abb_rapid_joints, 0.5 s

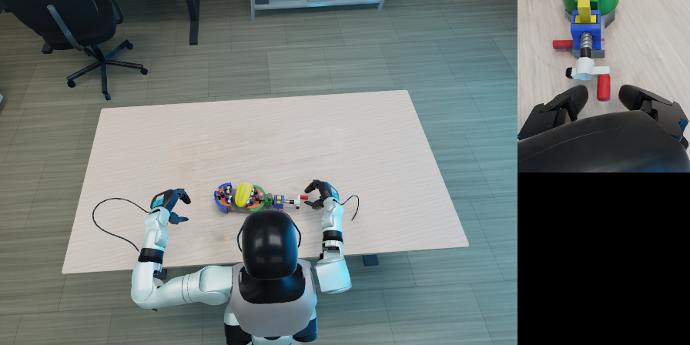R joints -27 -13 -14 16 -41 13 21, 335 -158 59, 12 72 -68, 99 -17 0, 33, tips -12 62 127, -12 103 125, -47 42 56. L joints 3 77 16 -12 -8 16 -22, 261 272 174, -3 -49 -87, 100 -7 0, 47, tips 13 52 127, 14 108 132, 46 40 54. Camera -112 27 1105, 47 -1 -88, -5 -100 -2
T_ROB_R: MoveAbsJ [-26.7,-12.6,-14.1,16.5,-41.5,12.6,20.7], vmax, fine, tool0;
T_ROB_R: g_MoveTo 32.9;
T_ROB_R: Set_thumb [-11.7,61.6,126.6];
T_ROB_R: Set_index [-11.7,102.9,125.0];
T_ROB_R: Set_middle [-46.9,42.4,55.7];
T_ROB_L: MoveAbsJ [2.8,77.3,15.5,-11.8,-8.0,16.1,-22.1], vmax, fine, tool0;
T_ROB_L: g_MoveTo 46.9;
T_ROB_L: Set_thumb [12.9,51.8,127.4];
T_ROB_L: Set_index [14.1,107.6,131.5];
T_ROB_L: Set_middle [45.8,39.6,54.2];

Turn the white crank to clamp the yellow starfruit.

T_ROB_R: MoveAbsJ [-27.6,-11.2,-13.2,19.5,-42.0,11.9,18.1], vmax, fine, tool0;
T_ROB_R: g_MoveTo 28.2;
T_ROB_R: Set_thumb [-11.7,61.5,126.6];
T_ROB_R: Set_middle [-46.9,42.4,55.5];
T_ROB_L: g_MoveTo 52.9;
T_ROB_L: Set_thumb [12.8,52.0,127.4];
T_ROB_L: Set_index [14.1,107.4,131.5];
